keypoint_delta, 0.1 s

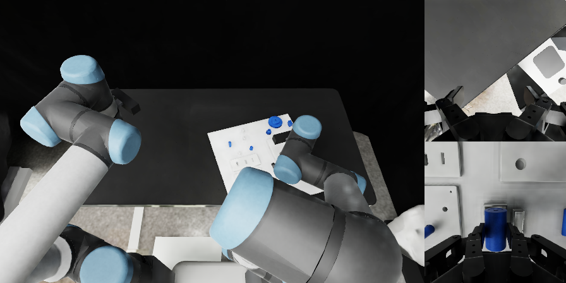R 262 878 430, 0 100 0, 96 0 28, 31. L -284 654 407, -2 100 -4, 75 -1 -66, 85. Camera 942, -1 84 54, 100 1 0

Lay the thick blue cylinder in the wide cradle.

R499504500529500508471500491
